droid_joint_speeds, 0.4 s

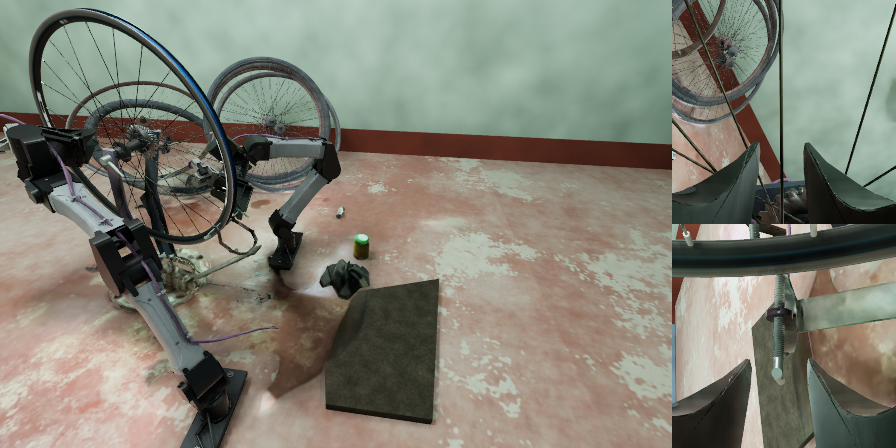R joints 32 46 55 -48 -60 25, 57 -93 304, -12 94 -31, 53 -20 -82, 36. L joints -26 123 135 3 49 -84, 415 -68 507, 22 -96 18, -34 10 94, 28. Camera -335 727 817, 12 -83 -54, -99 -15 0

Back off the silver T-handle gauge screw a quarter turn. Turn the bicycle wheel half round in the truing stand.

[0.00, 0.00, 0.00, 0.01, 0.00, 0.01, 0.59, 0.00, 0.00, 0.00, 0.00, -0.01, 0.01, 0.68]
